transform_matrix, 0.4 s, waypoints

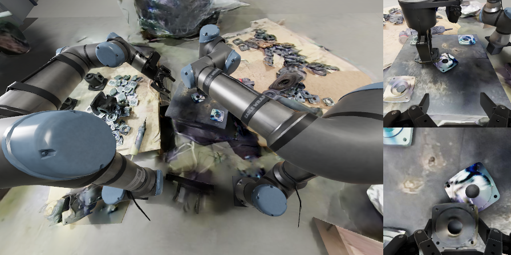R 582 -57 16, 1 0 -100, 10 99 0, 76. L 544 128 82, -16 -73 -67, -98 22 0, 88. Camera 96 -23 567, 38 5 -93, 5 -100 -3
right matrix: -0.995 0.100 0.013 0.582 0.100 0.995 -0.001 -0.057 -0.013 0.000 -1.000 0.016; gripper: 0.076
left matrix: -0.142 -0.977 -0.162 0.544 -0.652 0.215 -0.727 0.128 0.745 0.002 -0.668 0.082; gripper: 0.088

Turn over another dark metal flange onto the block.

right matrix: -0.995 0.102 0.012 0.583 0.102 0.995 0.002 -0.058 -0.011 0.003 -1.000 0.035; gripper: 0.054
left matrix: -0.143 -0.976 -0.162 0.544 -0.652 0.216 -0.727 0.128 0.745 0.002 -0.668 0.082
